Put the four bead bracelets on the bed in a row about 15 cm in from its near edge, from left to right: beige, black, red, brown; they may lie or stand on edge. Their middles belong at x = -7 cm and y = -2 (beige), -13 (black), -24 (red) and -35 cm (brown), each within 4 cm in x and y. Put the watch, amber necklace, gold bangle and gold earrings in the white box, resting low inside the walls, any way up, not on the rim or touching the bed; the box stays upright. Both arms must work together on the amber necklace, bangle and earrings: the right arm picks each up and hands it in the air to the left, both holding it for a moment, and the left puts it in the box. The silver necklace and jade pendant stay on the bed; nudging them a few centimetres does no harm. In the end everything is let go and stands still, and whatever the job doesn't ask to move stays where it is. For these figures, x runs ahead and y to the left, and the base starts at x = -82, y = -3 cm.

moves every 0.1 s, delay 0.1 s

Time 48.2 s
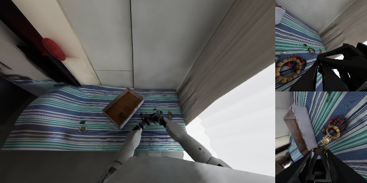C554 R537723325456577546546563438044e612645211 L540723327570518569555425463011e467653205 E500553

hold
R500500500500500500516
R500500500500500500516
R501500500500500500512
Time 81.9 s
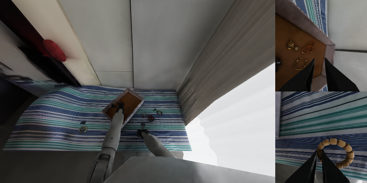C554 R502756288476596517595526485013e568654199 L447724369485558580524424560029e453653223 E500553

R503516501
R501510506
R498503506501500501520
R496500503501499501520
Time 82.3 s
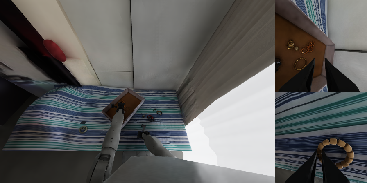C554 R504763287477596517596525485015e567654200 L447724369485558580524424560029e453653223 E500553

R498500502500499500514
hold
R500500502
R499499502
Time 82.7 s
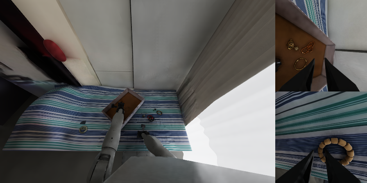C554 R503763287477596517596526485031e567654201 L447724369485558580524424560029e453653223 E500553

R499499502
R499491502
R499483502
R505474507501502500500
R512471509501504499500
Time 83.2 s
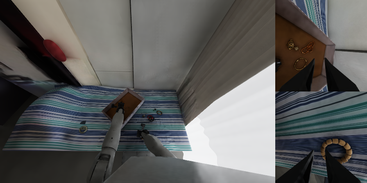C554 R502758289477596518595526485031e567654200 L447724369485558580524424560029e453653223 E500553

R522482515500508496500
R529494520500511495500
R528500523500511495500
R524500524500511495500e483500506
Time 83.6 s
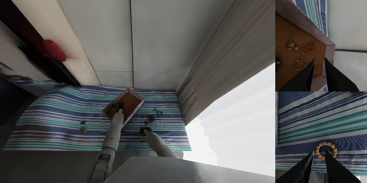C554 R512752295485597519594520474031e567654198 L447724369485558580524424560029e453653223 E500553

R522499526500511495500e479500508
R520499527501511495500
R509499515501506498500
R515500517500507497500
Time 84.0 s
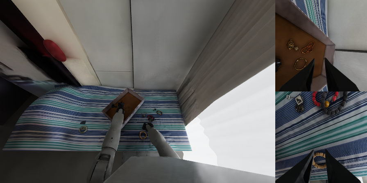C554 R522752305494597521591514461031e562654202 L447724369485558580524424560029e453653223 E500553

R523500522500510495500
R528501527500512494500
R514497522501507497500e487499512
R513497521501507498500e486499512
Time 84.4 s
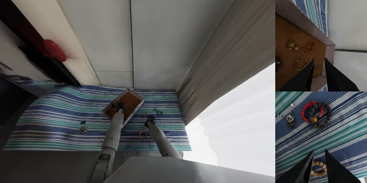C554 R531752312503598521586508450031e559654206 L447724369485558580524424560029e453653223 E500553

R517499522501509497500
R521502521500510496500
R516499518500506496500
R514497519501505497500
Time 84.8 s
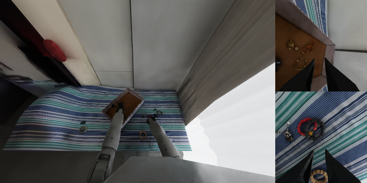C554 R539753319510597521580504440031e556654212 L447724369485558580524424560029e453653223 E500553

R511499515501505498500
R512501512500506497500e491498511
R511500510500505497500e492498510
R505499509501503498500
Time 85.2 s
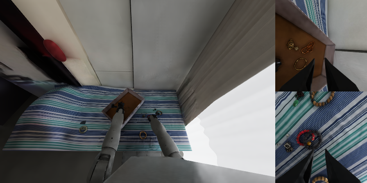C554 R545753324515597520576502435031e554653217 L447724369485558580524424560029e453653223 E500553

R501498508501502500500
R504499506500502499500
R505500506500502499500
R506500507500503499500
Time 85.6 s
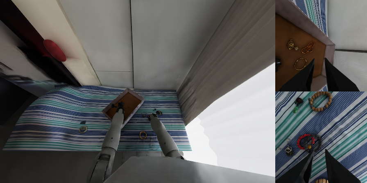C554 R546752326517596520574501433031e553653219 L447724369485558580524424560029e453653223 E500553

R505499507500503499500
R504499505
R501499504
hold
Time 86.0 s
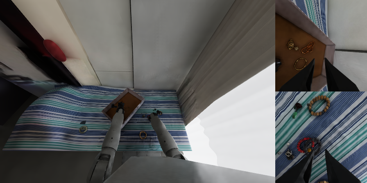C554 R548752328519596519572500431031e553653221 L447724369485558580524424560029e453653223 E500553

hold
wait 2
R500506501501499500500
R500513501501498500500
R501518500
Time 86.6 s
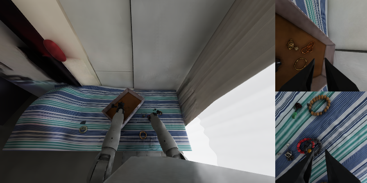C554 R547754329518596520572500431031e553653222 L447724369485558580524424560029e453653223 E500553

R503519499500498499500
R503516501
R503513502
R504508502
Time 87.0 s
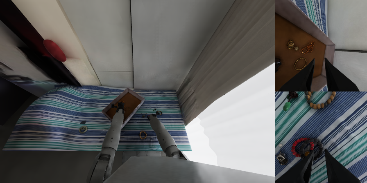C554 R547762328518596520573500432031e553652226 L447724369485558580524424560029e453653223 E500553

R503504502
R502503501
R502504500
R502502500500499500495
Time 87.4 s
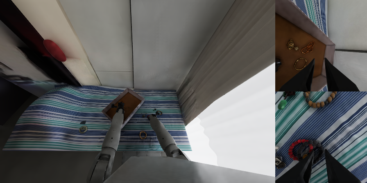C554 R547763328518596520573500432031e553652228 L447724369485558580524424560030e453653223 E500553

R502501501500499500495
R501499502500500500490
R502499502500500499490
R502500500500500499490
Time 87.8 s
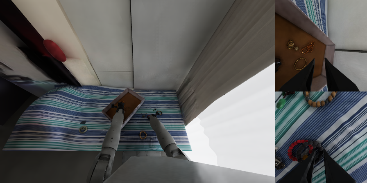C554 R547763329518596520573501432020e553652228 L447724369485558580524424560029e453653223 E500553

R502500500500499500492
R502500499500499500493
R502500499500500499494
R502500499500500499495
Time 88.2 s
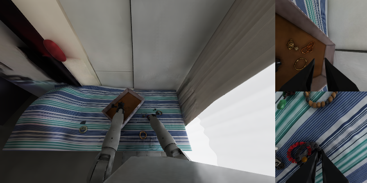C554 R547763329518596520573501432011e553652228 L447724369485558580524424560029e453653223 E500553

R501500500500499500495
R502500499500499500495
R502493499500500499505
R502486499
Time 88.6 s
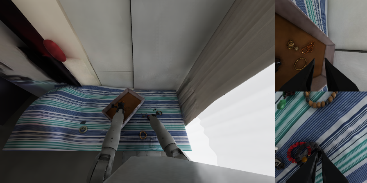C554 R547763329518596520573501432011e553652228 L447724369485558580524424560029e453653223 E500553

R501477500
R502474498
R502479496
R502484497
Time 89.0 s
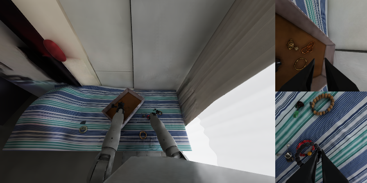C554 R547754330519596521573500432011e553653224 L447724369485558580524424560029e453653223 E500553

R502492497
R503498498
R503501498
R503501498
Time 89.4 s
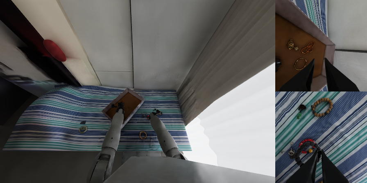C554 R547751330519596521573501432011e553653222 L447724369485558580524424560030e453653223 E500553

R503500498
R503500498
R502501498
R502500499
R502500499
R502500499
R502500499
R502500499
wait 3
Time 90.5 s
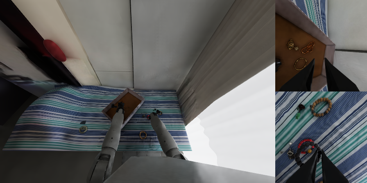C554 R547751329519596521573500432011e553653221 L447724369485558580524424560030e453653223 E500553

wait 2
R500500491499497499500
R499500482498495499500
R500502469497492497500
R501504460496491496500
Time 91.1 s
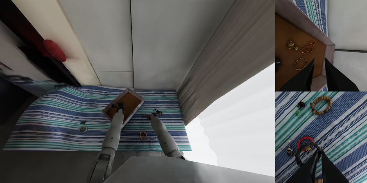C554 R547751326518596520576499436011e554653218 L447724369485558580524424560030e453653223 E500553

R501504463497492496500e500500469
R502503464497492496500e497499469
R499501464496492497500
R492501461496490497500
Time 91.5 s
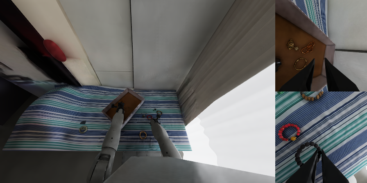C554 R549752312523596518583491445011e556654206 L447724369485558580524424560030e453653223 E500553

R496502472498493498500
R503503471497493497500e496497475
R505501468497492496500e495496473
R499500463497491496500
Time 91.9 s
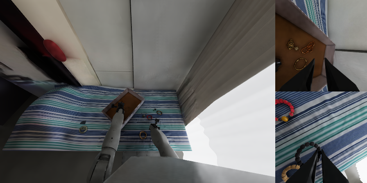C554 R549752300525595517588484456011e557653196 L447724369485558580524424560030e453653223 E500553

R488502471497493499500
R496503485498497500500e507499493 Le501500500
R505506488499497498500
R505509484499494497500
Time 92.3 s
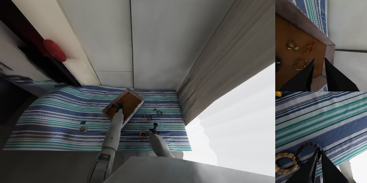C554 R545754289524596515592482464011e558652188 L446724369485558580524424560030e453653223 E500553

R502517485499496497500
R499524489
R500521497e490501507
R499512504e491501507
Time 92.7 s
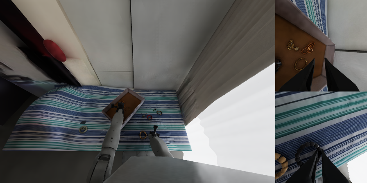C554 R547761283527595514592478468011e560652188 L446724369485558580524424560030e453653223 E500553

R496503506501501501519
R492500504501500502519
R495500502500500501514
R498500502
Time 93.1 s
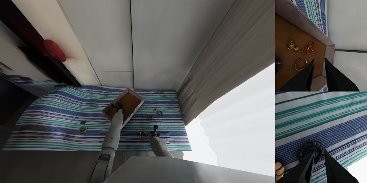C554 R547762285527595515592478468028e559652189 L446724369485558580524424560030e453653223 E500553

R497500502
R497500502
R497500502
R497499501e504500501 Le500500500
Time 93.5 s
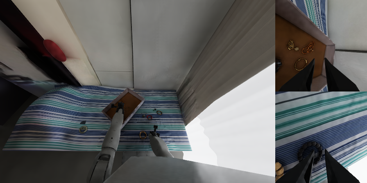C554 R547763285527595515592478468029e559652190 L446724369485558580524424560030e453653223 E500553

R498491500
R501482501
R506473512502500500500
R505470518502501501500
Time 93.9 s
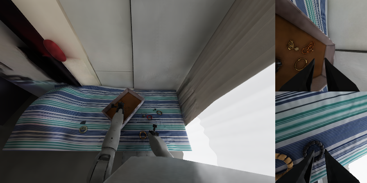C554 R544758287525595515593480468029e559652189 L446724369485558580524424560030e453653223 E500553

R502481528502501502500e490501509
R500492536503501503500e488503521
R496498540503502504500
R494496528502501503500
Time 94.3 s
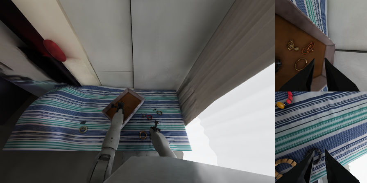C554 R547753297524596517592483466029e558653192 L446724369485558580524424560030e453653223 E500553

R498497528502501503500
R500500531502501504500
R499502536502501504500
R500498529
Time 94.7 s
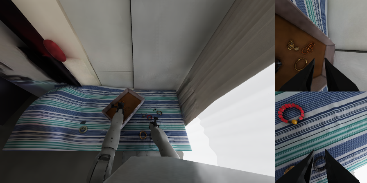C554 R546753307519596519593489464029e556654201 L446724369485558580524424560030e453653223 E500553

R499496531502501502500
R498498533502502503500
R498501533502502504500
R499498527503501503500
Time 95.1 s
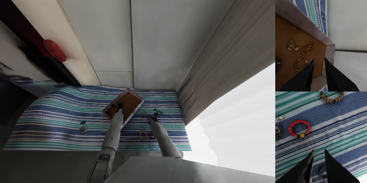C554 R545753319516597521593493463029e556654211 L446724369485558580524424560030e453653223 E500553

R500497525502501502500
R500499520501501501500
R500501517501501502500
R499499516
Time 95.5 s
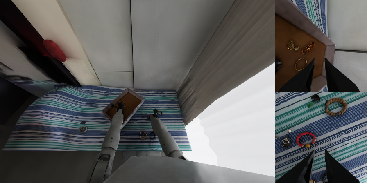C554 R545752328514596523592496462029e556653219 L446724369485558580524424560030e453653223 E500553

R500499514
R501499510e507499509
R499499508501501501500e508499507
R501499507
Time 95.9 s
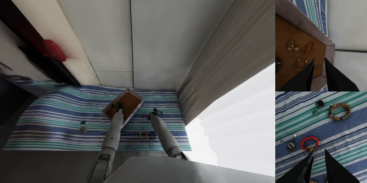C554 R543752333511597524592500461029e556653224 L446724369485558580524424560030e453653223 E500553

R508500508501501500500
R508500509
R505500507
R503500504
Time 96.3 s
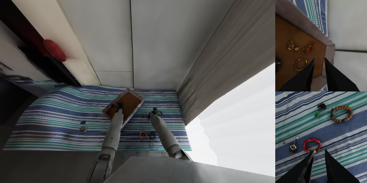C554 R543752335510596524592500461029e557653226 L446724369485558580524424560030e453653223 E500553

R502500502
R502500500
R503500500
R502500501
R502500501
R502500500
R502499500
R502499500
hold
R502500500
R502500500
R502500500
R502500500
R501506500
R499513500501499500500
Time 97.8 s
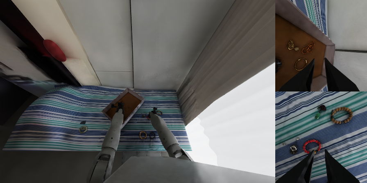C554 R544753336510596525592500460029e557652227 L446724369485558580524424560030e453653223 E500553

R499518499
R500519499
R501515501
R501512502
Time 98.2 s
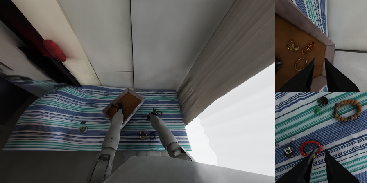C554 R543760335510596525592501461029e557652230 L446724369485558580524424560030e453653223 E500553

R499507502
R499505501
R499503501e505499506
R499503501e506499506
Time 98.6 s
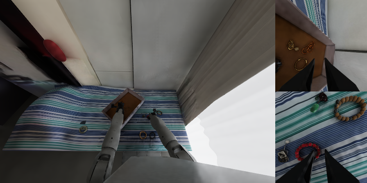C554 R543763336510596525592501461029e557651233 L446724369485558580524424560030e453653223 E500553

R501501502500499499495
R507500502500500499495
R505499501500500499490
R502500500500500499490
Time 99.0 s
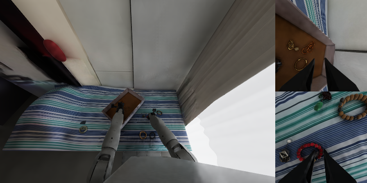C554 R543763336510596526592501462021e558651234 L446724369485558580524424560030e453653223 E500553

R500500499499500500490
R500500500500500500492
R500499500500500500494
R500500500500500500495
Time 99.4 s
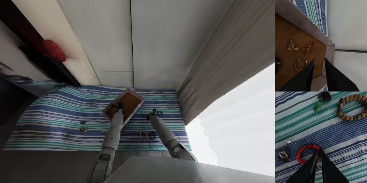C554 R543763336510596526592501462011e558651234 L446724369485558580524424560030e453653223 E500553

R500500499500500500495
R500499500499500499495
R500493499499500499505
R500486500
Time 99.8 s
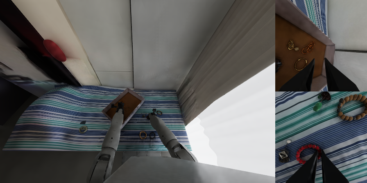C554 R543763336510596525592500461011e558651233 L446724369485558580524424560030e453653223 E500553

R500476501
R500473498
R502479496
R502486496
